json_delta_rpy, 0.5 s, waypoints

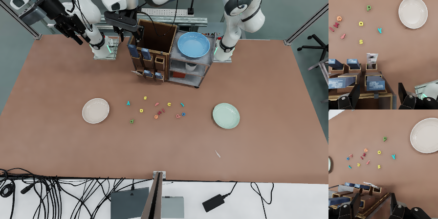R 357 -349 473, 20 38 -90, -19 -89 -42, 56. L 303 -157 422, 8 -18 -98, -18 -97 17, 68. Camera 837 26 930, -32 0 -95, -2 100 1

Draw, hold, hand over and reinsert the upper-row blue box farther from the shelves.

{"right": {"rotation": {"roll": 0.1, "pitch": 0.0, "yaw": -0.1}}, "left": {"position": {"x": -10.2, "y": 4.8, "z": -16.1}, "rotation": {"roll": 3.4, "pitch": -3.5, "yaw": -0.7}}}
